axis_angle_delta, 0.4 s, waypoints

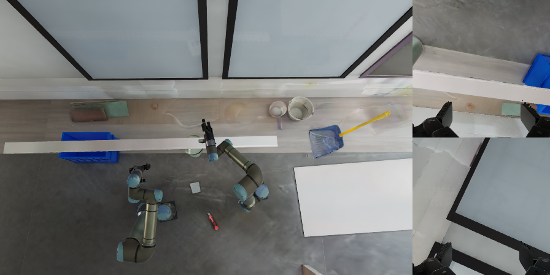R 609 -77 583, 100 -2 -4, 5 40 92, 87. L 374 471 555, 48 1 -88, -1 100 1, 88. Camera 9 8 2380, 25 -3 -97, -21 -98 -2

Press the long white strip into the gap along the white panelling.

right position: 1.5 21.4 -5.4; rotation: 0.63 -0.02 0.78 14.2; gripper: 8.7
